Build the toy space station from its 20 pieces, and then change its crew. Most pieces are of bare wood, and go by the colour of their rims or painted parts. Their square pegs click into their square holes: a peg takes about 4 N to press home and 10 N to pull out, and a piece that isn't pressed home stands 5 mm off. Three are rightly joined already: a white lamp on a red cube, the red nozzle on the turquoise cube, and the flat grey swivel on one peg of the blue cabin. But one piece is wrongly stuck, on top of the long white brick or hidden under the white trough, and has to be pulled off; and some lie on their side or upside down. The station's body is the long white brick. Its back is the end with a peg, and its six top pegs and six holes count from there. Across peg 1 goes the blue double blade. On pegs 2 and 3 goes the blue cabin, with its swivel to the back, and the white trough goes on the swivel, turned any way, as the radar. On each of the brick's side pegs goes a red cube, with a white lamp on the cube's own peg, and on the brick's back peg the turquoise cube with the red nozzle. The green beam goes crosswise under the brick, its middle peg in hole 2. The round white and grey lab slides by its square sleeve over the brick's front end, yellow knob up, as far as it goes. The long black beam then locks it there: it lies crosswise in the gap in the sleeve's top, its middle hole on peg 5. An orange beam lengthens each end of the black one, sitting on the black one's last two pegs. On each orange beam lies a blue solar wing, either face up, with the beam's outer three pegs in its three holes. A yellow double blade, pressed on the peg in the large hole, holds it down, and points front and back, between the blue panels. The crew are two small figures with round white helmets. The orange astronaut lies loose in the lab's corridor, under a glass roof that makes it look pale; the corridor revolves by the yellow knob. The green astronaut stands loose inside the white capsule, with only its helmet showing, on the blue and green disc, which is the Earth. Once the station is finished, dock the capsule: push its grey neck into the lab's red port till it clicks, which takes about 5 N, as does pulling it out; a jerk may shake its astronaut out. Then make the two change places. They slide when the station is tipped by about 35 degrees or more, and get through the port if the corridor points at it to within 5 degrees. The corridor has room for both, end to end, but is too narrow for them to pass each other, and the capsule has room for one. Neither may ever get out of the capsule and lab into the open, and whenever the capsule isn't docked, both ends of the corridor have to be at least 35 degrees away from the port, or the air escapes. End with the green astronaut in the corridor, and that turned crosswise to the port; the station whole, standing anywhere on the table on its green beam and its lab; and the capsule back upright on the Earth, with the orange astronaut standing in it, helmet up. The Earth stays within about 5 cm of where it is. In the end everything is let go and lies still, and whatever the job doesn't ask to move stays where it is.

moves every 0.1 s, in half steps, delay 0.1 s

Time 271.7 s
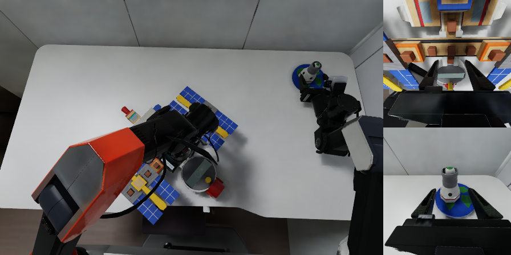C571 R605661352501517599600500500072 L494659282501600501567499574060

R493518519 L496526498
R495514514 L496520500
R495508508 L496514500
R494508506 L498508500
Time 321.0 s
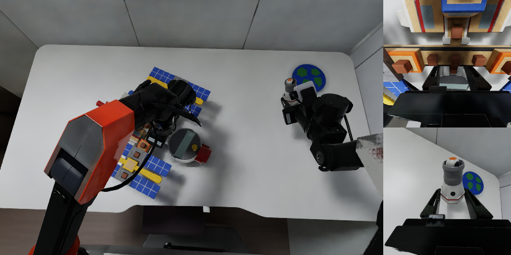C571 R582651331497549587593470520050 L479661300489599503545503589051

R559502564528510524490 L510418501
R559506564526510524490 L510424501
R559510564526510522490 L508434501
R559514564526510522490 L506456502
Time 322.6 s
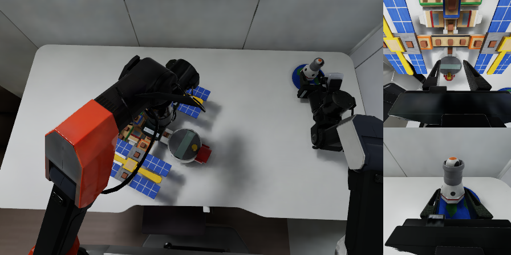C571 R604661355501514599600499499050 L481643301491599505546500589051

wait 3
R500506500
R500512498
R500520498
R500522498
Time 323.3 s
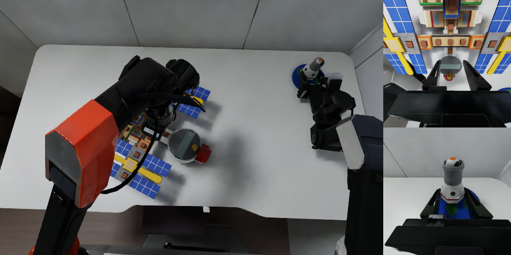C571 R604662355501514599600499499050 L481643301491599505546500589051

R502520498498498502490
R502514498
R500504500
R500504500
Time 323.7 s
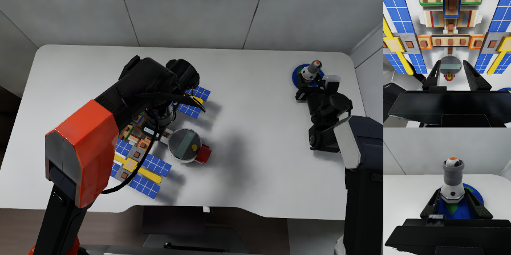C571 R604664355500514599600500500050 L481643301491599505546500589051

R500504498
R500504498
R500504498
R500504498
R500504498
hold
R500502500498500500515
R500502500500500500515
R500500500500500500512
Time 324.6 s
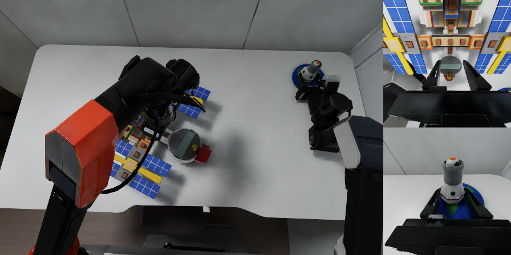C571 R604664355500514599600500500062 L481643301491599505546500589051

hold
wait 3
R502494496
R501488492
R501478480
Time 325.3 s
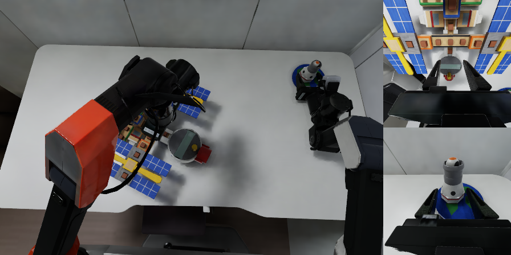C571 R604663354500515599600500500063 L481643301491599505546500589051

R502470472
R502466466
R501464464
R502470470
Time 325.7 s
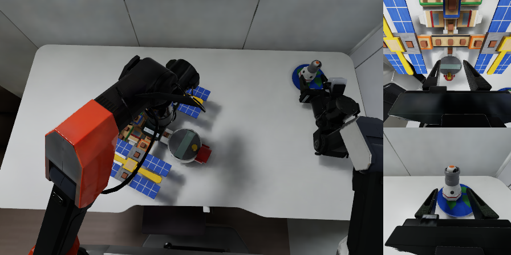C571 R604658349500514599600500500063 L481643301491599505546500589051

R500478478
R501490488
R500498496
hold
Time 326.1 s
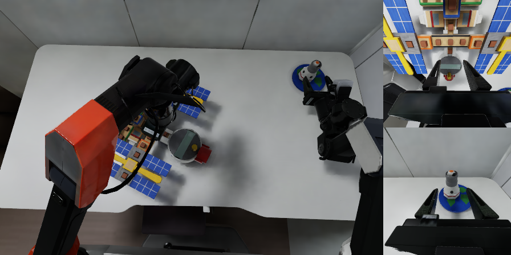C571 R604655346500514599600500500063 L481643301491599505546500589051

hold
hold
hold
hold
